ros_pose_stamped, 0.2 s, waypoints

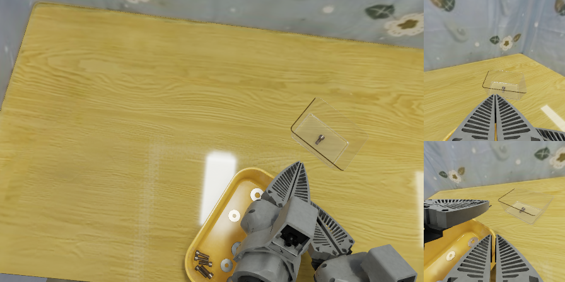R 376 -127 59, 81 22 -54, 11 -97 -23, 7. L 442 -107 102, 73 -48 -49, -55 -84 0, 0. Camera 341 87 655, 28 -7 -96, -5 -100 6
right_pose: {position: {x: 0.3764, y: -0.1274, z: 0.0592}, orientation: {x: -0.879, y: 0.002, z: -0.460, w: 0.128}}
right_gripper: {position: 0.0068}
left_pose: {position: {x: 0.4416, y: -0.1067, z: 0.1020}, orientation: {x: 0.826, y: -0.247, z: 0.485, w: 0.145}}
left_gripper: {position: 0.0000}

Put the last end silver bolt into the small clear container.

right_pose: {position: {x: 0.3761, y: -0.1271, z: 0.0587}, orientation: {x: -0.879, y: 0.002, z: -0.461, w: 0.126}}
right_gripper: {position: 0.0020}
left_pose: {position: {x: 0.4928, y: -0.1673, z: 0.0954}, orientation: {x: 0.817, y: -0.296, z: 0.466, w: 0.167}}
left_gripper: {position: 0.0002}
